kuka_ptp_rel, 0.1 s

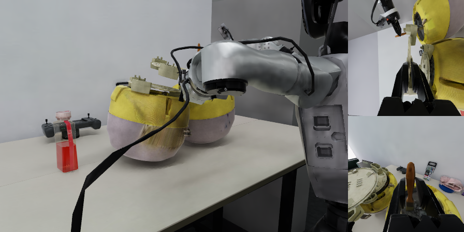R joints -82 -42 18 24 54 44 14, 467 -76 315, 81 59 -10, 58 -81 -4, 18. L joints -40 101 -43 -33 15 3 23, 315 121 260, 77 -63 6, 20 16 -97, 4. Camera -239 652 319, 74 -64 -21, -65 -76 0

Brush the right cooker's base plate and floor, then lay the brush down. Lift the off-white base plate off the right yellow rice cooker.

R: PTP_REL {A1 -0.01, A2 0.89, A3 -0.53, A4 -1.05, A5 0.86, A6 0.82, A7 -2.06}
R: GRIP(0.0)
L: GRIP(0.0)
